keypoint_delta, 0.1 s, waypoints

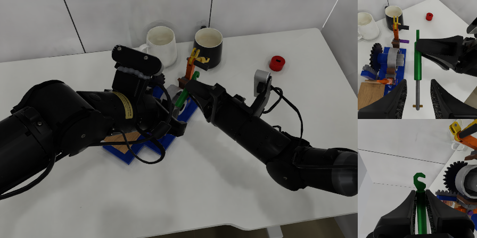R 30 442 326, -68 9 73, 23 97 9, 13. L -24 417 264, 44 74 51, 84 -15 -52, 33. Camera 687, 0 86 50, 100 0 0

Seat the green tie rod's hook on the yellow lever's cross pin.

R500499500503514500497488498 L501500503501499502501501501
